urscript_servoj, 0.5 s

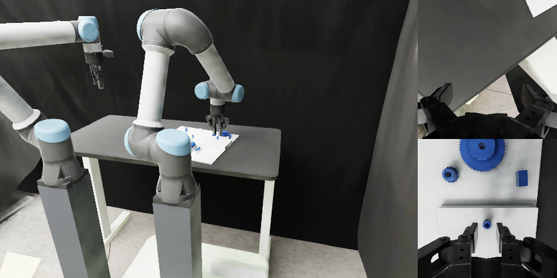R joints -199 -73 117 -135 -90 -8, 521 -292 63, 0 0 -100, -19 -98 0, 24. L joints -204 -118 115 -88 -89 18, 330 253 326, 2 1 -100, -67 -74 -3, 85. Camera -807 -576 585, 90 22 -38, 24 -97 -1
servoj([-3.4809, -1.2728, 2.0491, -2.3504, -1.5705, -0.1444]) # right
rq_move(183) # right
servoj([-3.5625, -2.0511, 2.0059, -1.5426, -1.5507, 0.3095]) # left
rq_move(0) # left

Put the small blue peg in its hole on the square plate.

servoj([-3.4809, -1.2647, 2.0501, -2.3578, -1.5704, -0.1448]) # right
